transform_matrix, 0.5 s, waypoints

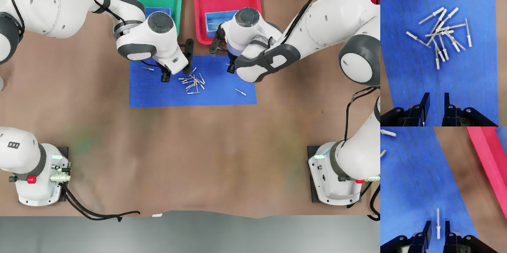R 376 -177 15, 0 0 -100, 94 -35 1, 24. L 329 76 51, -3 1 -100, -100 7 3, 25. Camera -158 -23 1257, 23 1 -97, 0 -100 -1
right matrix: 0.354 0.935 0.004 0.376 0.935 -0.354 -0.004 -0.177 -0.002 0.005 -1.000 0.015; gripper: 0.024
left matrix: -0.071 -0.997 -0.028 0.329 -0.997 0.071 0.012 0.076 -0.010 0.029 -1.000 0.051; gripper: 0.025

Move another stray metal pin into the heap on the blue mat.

right matrix: 0.355 0.935 0.003 0.377 0.935 -0.355 -0.001 -0.175 0.000 0.003 -1.000 0.009
left matrix: -0.199 -0.980 -0.003 0.363 -0.980 0.199 0.001 0.147 -0.001 0.004 -1.000 0.047; gripper: 0.024
